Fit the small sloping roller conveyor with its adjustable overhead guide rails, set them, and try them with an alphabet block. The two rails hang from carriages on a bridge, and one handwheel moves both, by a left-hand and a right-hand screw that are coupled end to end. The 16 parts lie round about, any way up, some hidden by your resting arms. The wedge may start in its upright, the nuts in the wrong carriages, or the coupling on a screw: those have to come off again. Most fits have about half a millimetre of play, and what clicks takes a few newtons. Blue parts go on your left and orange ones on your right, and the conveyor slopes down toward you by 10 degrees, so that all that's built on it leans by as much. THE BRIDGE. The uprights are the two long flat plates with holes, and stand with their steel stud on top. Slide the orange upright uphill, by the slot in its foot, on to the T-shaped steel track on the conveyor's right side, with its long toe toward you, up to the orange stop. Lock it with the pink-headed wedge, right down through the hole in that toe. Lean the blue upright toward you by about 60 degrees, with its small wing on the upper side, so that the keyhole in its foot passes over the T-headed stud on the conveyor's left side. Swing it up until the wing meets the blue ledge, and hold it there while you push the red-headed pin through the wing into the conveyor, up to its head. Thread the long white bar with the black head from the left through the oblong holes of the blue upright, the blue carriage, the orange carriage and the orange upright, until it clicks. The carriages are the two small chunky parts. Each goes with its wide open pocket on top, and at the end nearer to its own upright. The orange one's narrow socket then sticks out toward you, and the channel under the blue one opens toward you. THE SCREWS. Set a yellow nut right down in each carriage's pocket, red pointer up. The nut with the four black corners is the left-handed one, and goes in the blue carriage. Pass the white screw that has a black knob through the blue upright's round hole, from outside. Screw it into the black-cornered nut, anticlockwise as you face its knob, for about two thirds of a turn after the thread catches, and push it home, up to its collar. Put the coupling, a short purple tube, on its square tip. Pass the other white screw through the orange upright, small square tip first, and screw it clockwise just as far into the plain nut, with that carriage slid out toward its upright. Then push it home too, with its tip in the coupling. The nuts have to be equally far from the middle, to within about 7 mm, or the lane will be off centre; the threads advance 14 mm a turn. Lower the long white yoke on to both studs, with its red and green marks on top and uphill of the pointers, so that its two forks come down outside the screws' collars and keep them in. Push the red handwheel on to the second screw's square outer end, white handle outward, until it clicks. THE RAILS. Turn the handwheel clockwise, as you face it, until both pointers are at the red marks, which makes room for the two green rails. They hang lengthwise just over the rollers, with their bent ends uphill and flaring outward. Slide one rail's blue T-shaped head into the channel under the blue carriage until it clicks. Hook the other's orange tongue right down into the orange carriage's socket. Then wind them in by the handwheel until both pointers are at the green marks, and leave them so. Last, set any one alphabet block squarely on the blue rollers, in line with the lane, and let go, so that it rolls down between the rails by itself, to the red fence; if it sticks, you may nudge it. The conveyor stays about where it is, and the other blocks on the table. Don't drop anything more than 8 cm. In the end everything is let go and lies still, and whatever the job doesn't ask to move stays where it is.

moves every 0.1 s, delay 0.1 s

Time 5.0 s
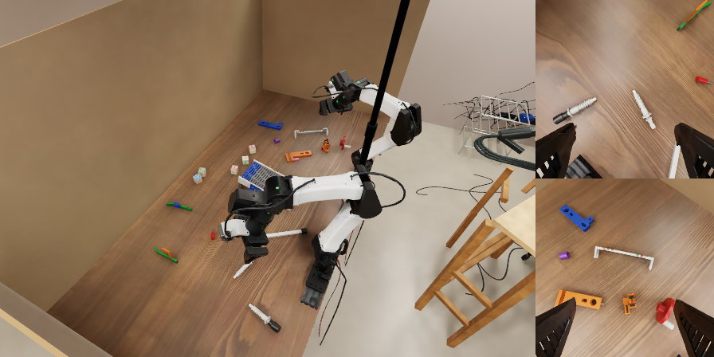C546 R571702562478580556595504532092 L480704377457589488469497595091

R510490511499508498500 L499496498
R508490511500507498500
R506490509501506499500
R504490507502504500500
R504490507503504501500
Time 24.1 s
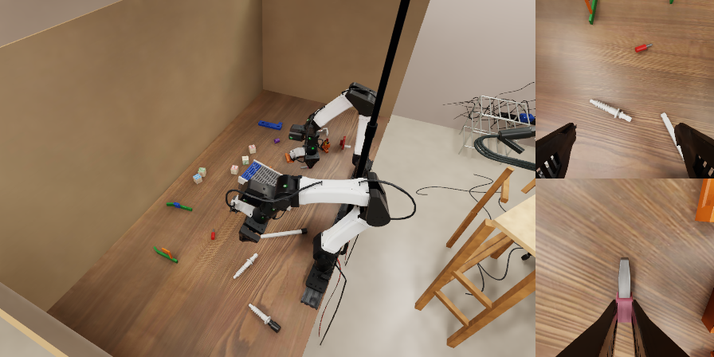C546 R550757525506600500493500600013 L481710401452586519534498594091

R495500500
R495500500
R495501500
R498500500500500500516
R501500500500500500516
R495487501501500502519
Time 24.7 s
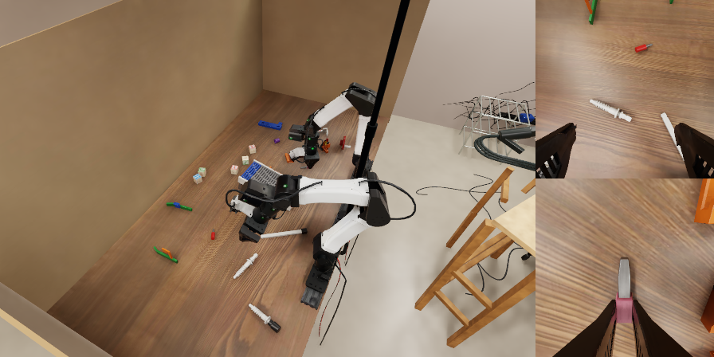C546 R550758525506600500493500600028 L481710401452586519534498594091

R490474502502500504507
R481463507499497509512
R470455515497495515509
R464462525496492519520
R464471531495491521517
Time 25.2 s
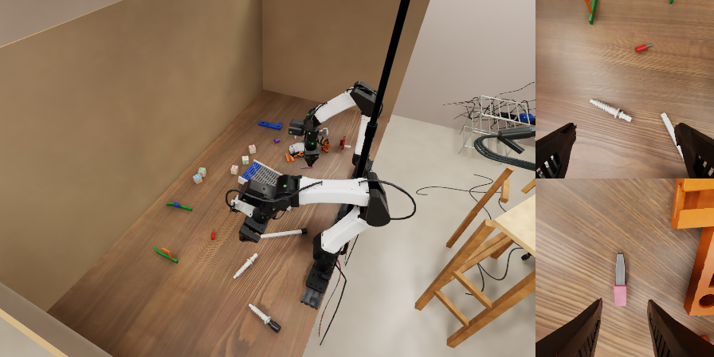C546 R547749529500600499491501600051 L481710401452586519534498594091

R471479524495491517508
R476482525497492515505
R480485526498494514500
R483486528499496513500
R484485525500496512500
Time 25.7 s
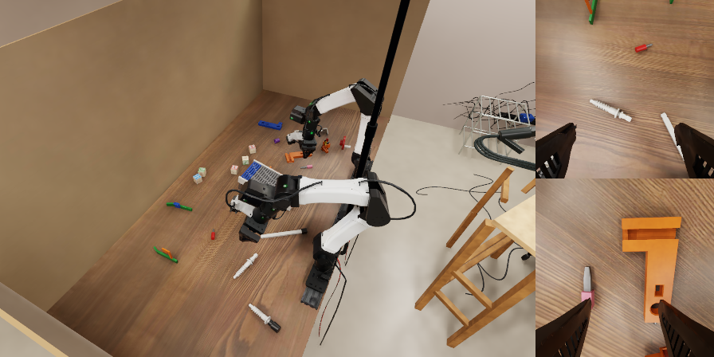C546 R542746540485599495487503599063 L481710401452586519534498594091

R485486518500496510500
R485492514500497508500
R485496511500498507500
R486498510500498507500
R488498509500499506500
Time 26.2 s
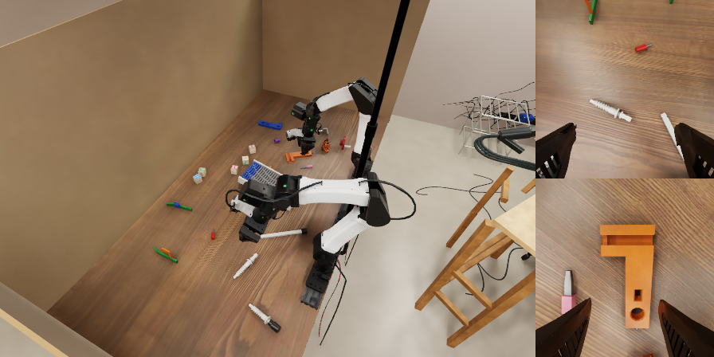C546 R540747544480598496485501599063 L481710401452586519534498594091

R490499508499499505500
R492501506499499504500
R492501506499499505500
R493499505499499504500
R496498502498500503500
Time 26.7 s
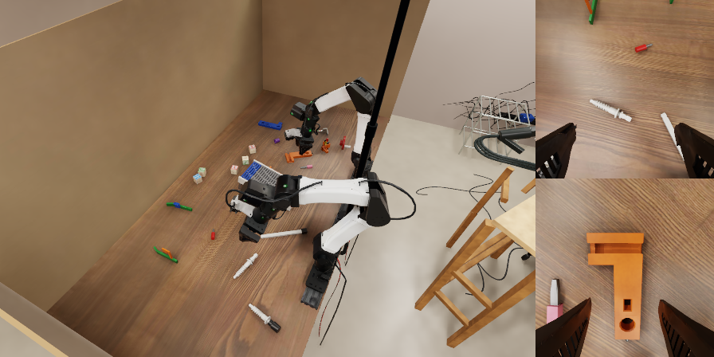C546 R538749547478597497485500599063 L481710401452586519534498594091

R497498501498499503500
R496497501498499503500
R496497501499499503500
R496497500499500503500
R497497501
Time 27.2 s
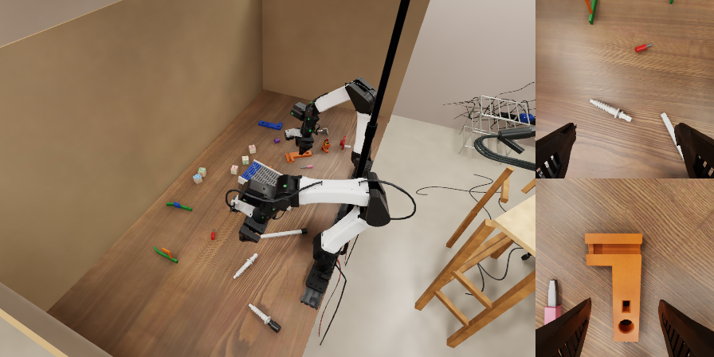C546 R537749547477597496485500599063 L481710401452586519534498594091

R498497500
R498497501
R498498500
R499498501
R499498501
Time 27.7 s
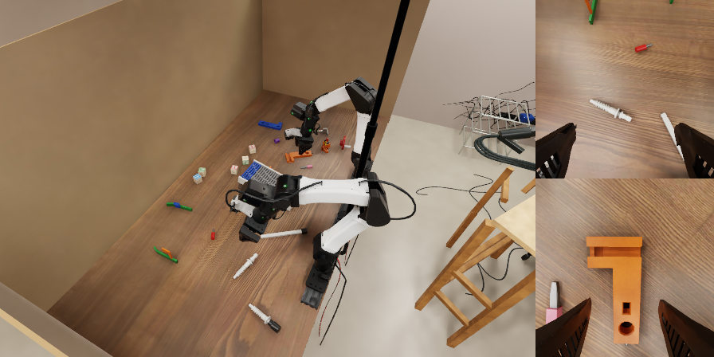C546 R537748547475597496485500599063 L481710401452586519534498594091

R499498501
R499498501
R499498501
R499498501
R499498501
R499498501
R499498501
R499498501
R499498501
R499498501
R499498501
R499498501
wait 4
R496507499
R494513498
R497515496
R501521492497500495500
R503526489496500494500
R503526489497500494500
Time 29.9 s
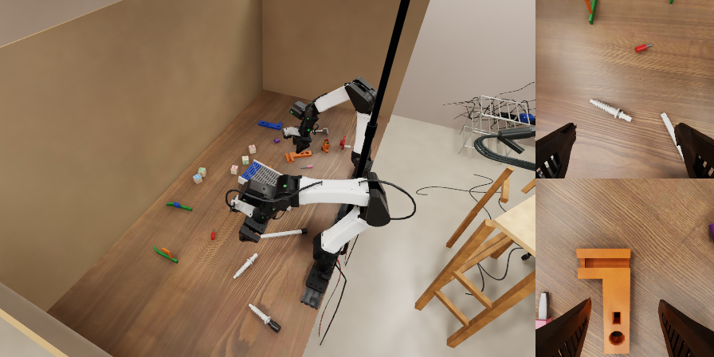C546 R533750548471596498484497599063 L481710401452586519534498594091

R505524490497501495500
R507524490497501494500
R509526489497501493500
R509525489497500493500
R512522491496501494500
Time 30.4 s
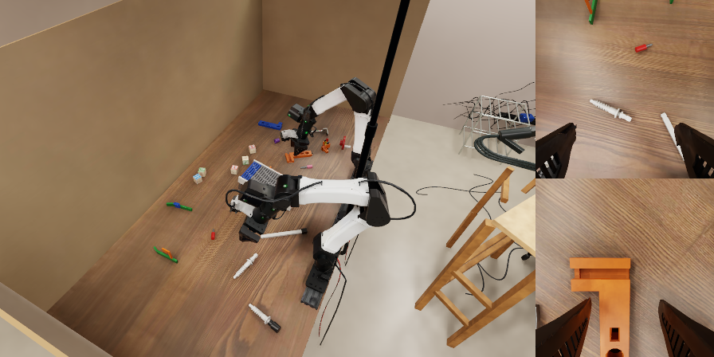C546 R531752548471596499484496599063 L481710401452586519534498594091

R513519494496501494500
R513517494496501494481
R512517493496500495481
R512517493496500495491
R511516492496500495500
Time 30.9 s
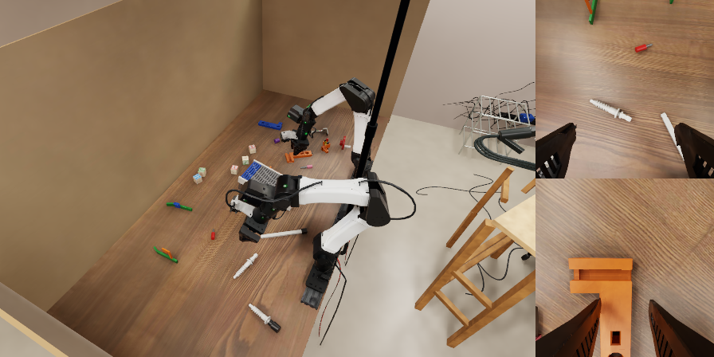C546 R531753548471596498484497599045 L481710401452586519534498594091

R511516492496500495500
R511516493496500495500
R510514493497500496494
R509513494497500496494
R510513495498500495500
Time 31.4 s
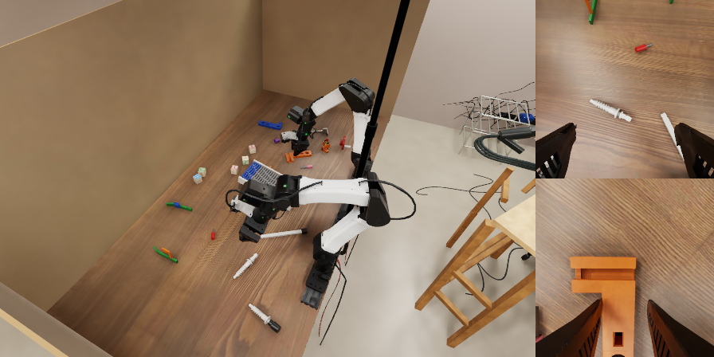C546 R532754547471596497484499599040 L481710401452586519534498594091

R510512496498501495500
R510512496498501495500
R510513496498501495500
R510513496499500495461
R510512496499500495461
R510512498499501495486
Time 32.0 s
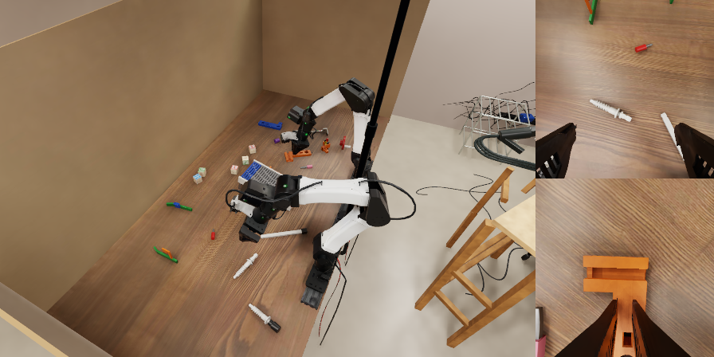C546 R531754547471595495484500599000 L481710401452586519534498594091

R510512498500501495500
R510512498500501495500
R510512498500501495500
R510511498500501495500
R510511498500501495500
R510511498500501495500
R510511498500501495500
R510511498500501495500
R510511498500501495500
R510511498500501495500
R510511498500501495500
R510511499500501495500
R510511498500501495500
R504506499500500498534
R499500499499500500534
R500500495498499500535
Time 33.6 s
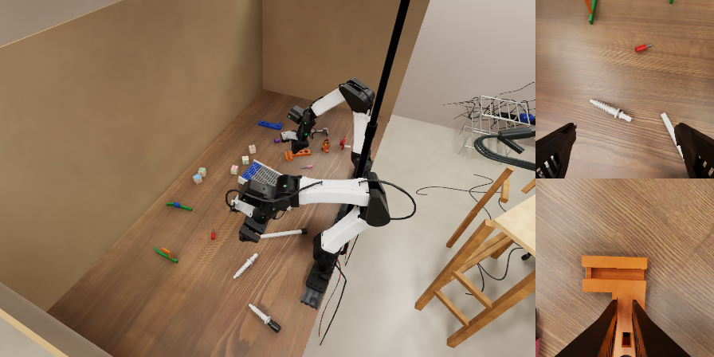C546 R531754549470595499485497599037 L481710401452586519534498594091

R500501493497499500517
R500501492497499500508
R501501492497499500500
R501502492497499499500
R501501492497499500500
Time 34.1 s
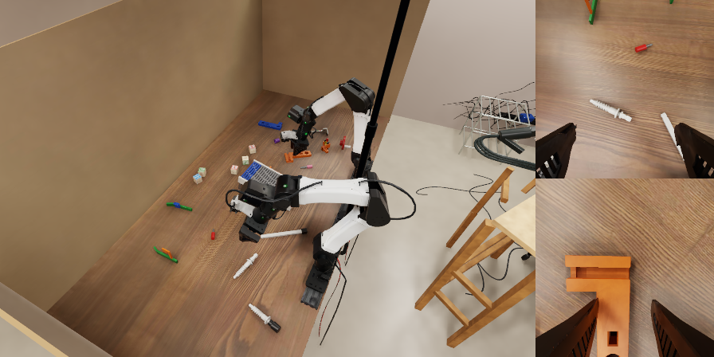C546 R532754548471596497485498599051 L481710401452586519534498594091

R501490495498499501507
R502479497499499502507
R503471500500499502500
R501463504502499504500
R494466509504499507500
R486471514506500509500
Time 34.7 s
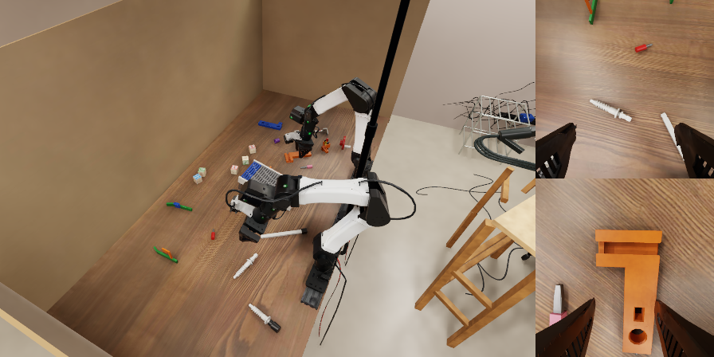C546 R538751544478597491484506599056 L481710401452586519534498594091

R485476514505500509500
R485477513505500508500
R485478513505500508500
R485477513505500508500
R489481510504500506500
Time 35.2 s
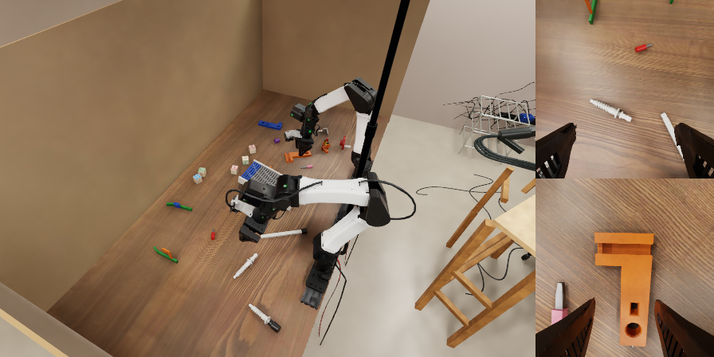C546 R536748546474596493484503599056 L481710401452586519534498594091

R493489505502500504500
R497496502
hold
hold
hold
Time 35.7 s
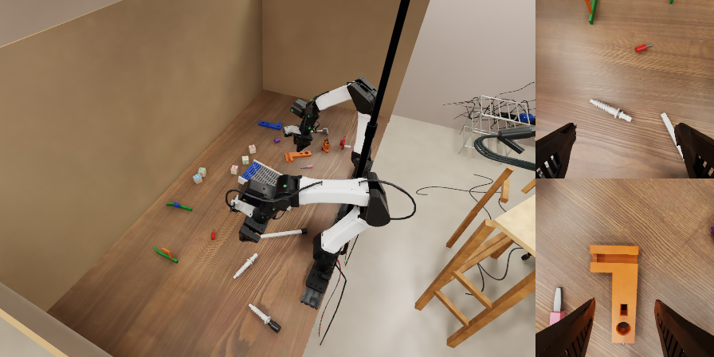C546 R534745547471596495484500599057 L481710401452586519534498594091

hold
R507507500500501496507
R513514500500503492507
R512519499500503492500
R510524497500502492500
R511526494499502492500
R511527492498501492500
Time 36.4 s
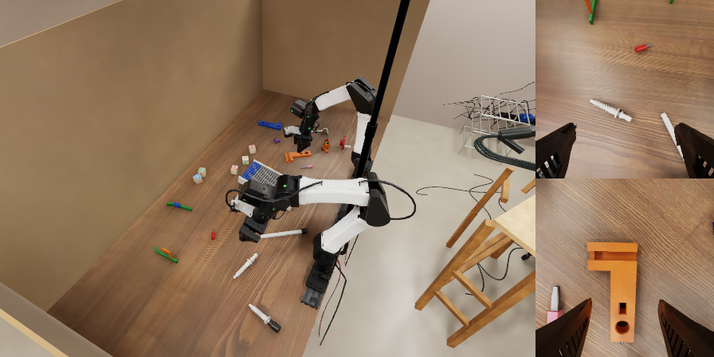C546 R535747548473596496485500599062 L481710401452586519534498594091

R511525491498501493500
R510524492499501493500
R509523491499501493500
R508523491499500494500
R507526490499500494500
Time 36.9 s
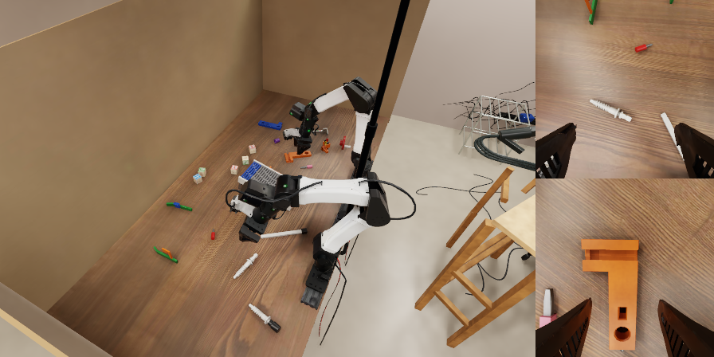C546 R535751547474596496485500599062 L481710401452586519534498594091

R507529489499500494500
R506532488498500493500
R507533489498500493500
R509528490498501493500
R507515494499501496500
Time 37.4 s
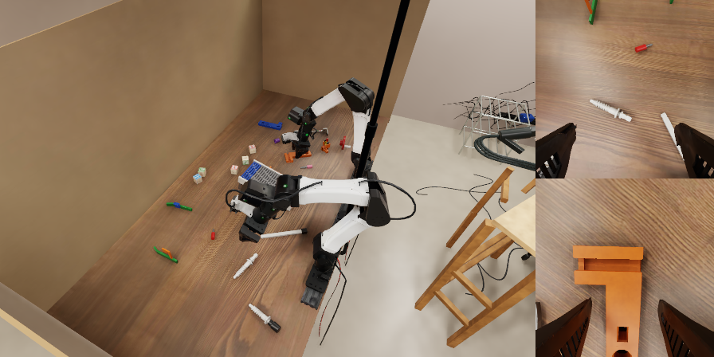C546 R534756547475597495485501599062 L481710401452586519534498594091

R502503499500501499500
R502503500500500499482
R502503499501500499482
R501503498501500499491
R501503498
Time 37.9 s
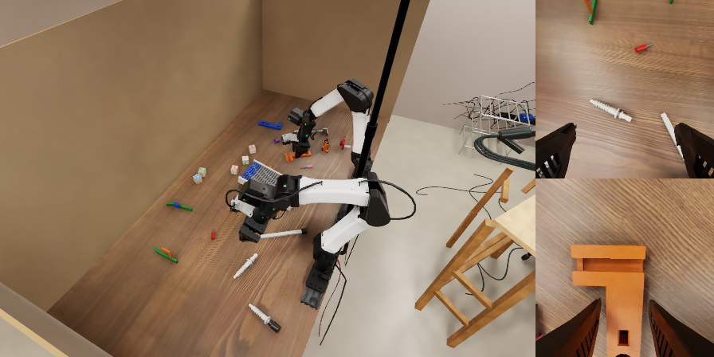C546 R534756547475597495485501599045 L481710401452586519534498594091

R501503498
R501503498
R502503499500500499494
R503503499500500499494
R503503499
R503503499
R503503499
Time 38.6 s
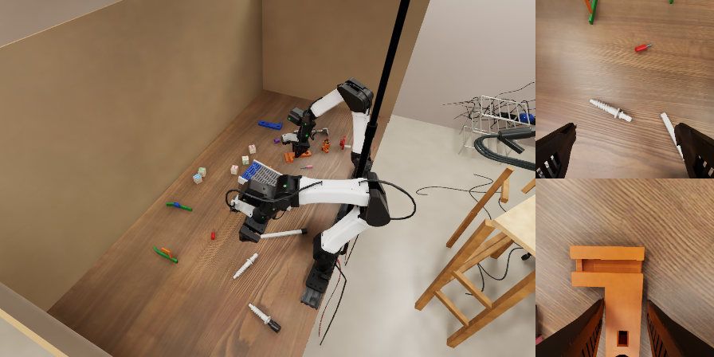C546 R534756547474597495485501599039 L481710401452586519534498594091

R503503499
R502503499500500499461
R502502499500500499461
R502502499500500499469
R502502499500500499469
R502502499500500499469
R501502499
R501502499
R501502499
R501502498
R501502498
R501502498
R501502498
R501502499
R501502499
R501501498
R501501498
R498487498499501500490 L503497504497501504500
R495473498499502501490 L505494509495502507500
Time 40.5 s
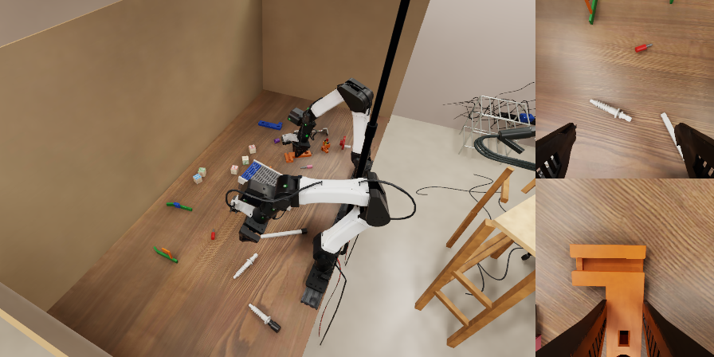C546 R534757547475597495485501599032 L481710402452586519534498594091

R483465496495509501490 L509494518491504511492
R467459500493516503490 L513499523488505512492
R454453503493521506490 L514504525487506512490
R454454501490523505490 L512505523486506512493
R465466498490519504490 L508504513489502509500
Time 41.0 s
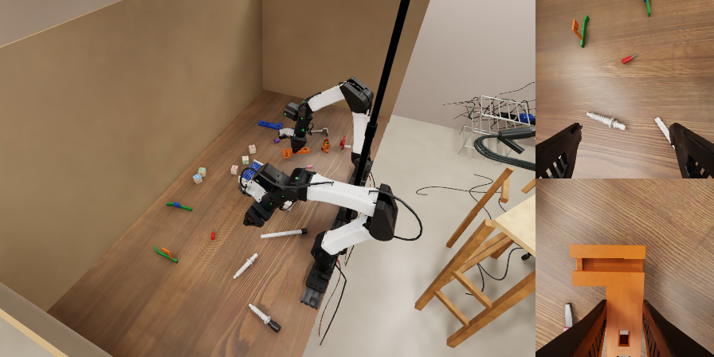C546 R529745544479597491501510600032 L485707415441579518548516586078

R466466496489519504490 L508503514490503510493
R465462493488520504490 L509502520490505512493
R466464494490517505490 L509502517491505510500
R465461492490519505490 L509505518490504510493
R468459489488520503490 L509507523489506511493
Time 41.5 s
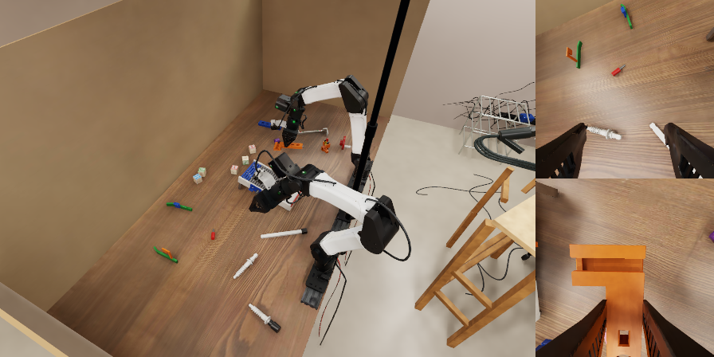C546 R520735542479597486523519595032 L489706426433572518555532577068

R470464491490517503490 L507509519490505509500
R471460492490518505490 L508509518488505509494
R475456492489519504490 L510505522487508512494
R478461494491515504490 L508505518489506510500
R479465493493511505490 L508504518488507511493
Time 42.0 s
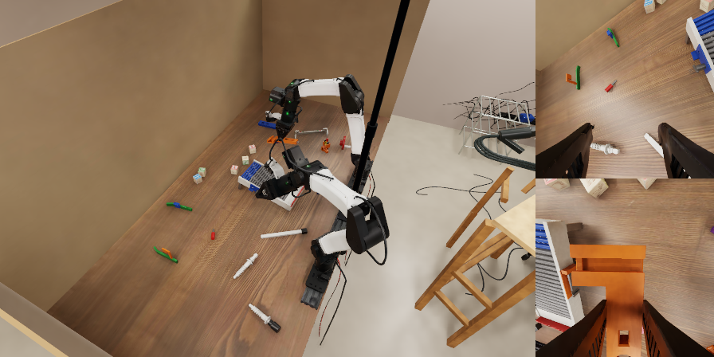C546 R513722538476595481545528585032 L494707440427565521561548563058

R482469491493508504490 L510503523487509513493
R484474492494506504490 L509504521489508511500
R485479495496504505490 L509502521488508512493
R488485496497502505490 L510499525488509513493
R490487497497501505490 L509499522489509512500
